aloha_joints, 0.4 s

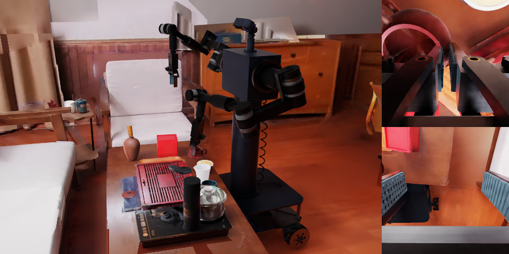R joints 30 2 -112 105 116 32, 287 -438 389, 1 4 -100, -6 -100 -4, 84. L joints 20 99 -70 115 -79 -38, 294 -56 90, 11 -11 -99, 67 74 -1, 6. Camera 945 1679 919, -32 -88 -34, -94 34 0
[0.352, 1.728, -1.217, 2.008, -1.373, -0.668, 0.07, 0.524, 0.042, -1.959, 1.835, 2.017, 0.560, 1.00]

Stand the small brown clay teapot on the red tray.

[0.157, 1.515, -1.334, 1.821, -1.400, -0.708, 0.00, 0.524, 0.042, -1.959, 1.835, 2.017, 0.560, 1.00]
